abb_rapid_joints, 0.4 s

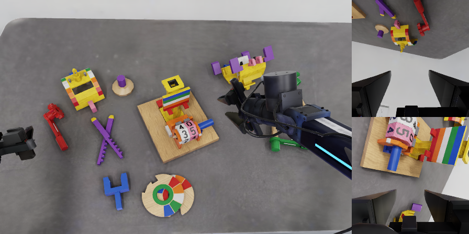R joints 14 89 53 -9 -21 66, 385 -142 119, 53 50 -68, 46 50 73, 47. L joints 8 36 45 -43 7 -9, 243 310 226, 81 0 -59, -13 97 -18, 61. Camera 8 -2 700, 51 -2 -86, 0 -100 2
T_ROB_R: MoveAbsJ [13.5,89.3,53.5,-9.5,-21.0,65.8], vmax, fine, tool0;
T_ROB_R: g_MoveTo 46.6;
T_ROB_L: MoveAbsJ [8.1,36.3,45.4,-42.9,6.8,-8.7], vmax, fine, tool0;
T_ROB_L: g_MoveTo 61.5;

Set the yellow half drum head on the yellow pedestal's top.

T_ROB_R: MoveAbsJ [10.2,92.5,64.4,-16.7,-19.0,45.5], vmax, fine, tool0;
T_ROB_R: g_MoveTo 48.0;
T_ROB_L: g_MoveTo 62.5;
